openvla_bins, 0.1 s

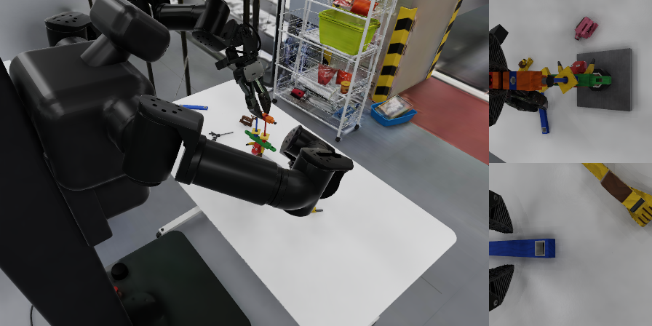R 236 65 1257, 27 35 90, -82 -40 40, 36. L 61 -157 1143, 34 88 33, 72 -47 52, 18. Camera 924, 1 -73 -69

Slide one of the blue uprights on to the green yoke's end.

128 128 128 128 128 128 85 128 128 128 128 128 128 0
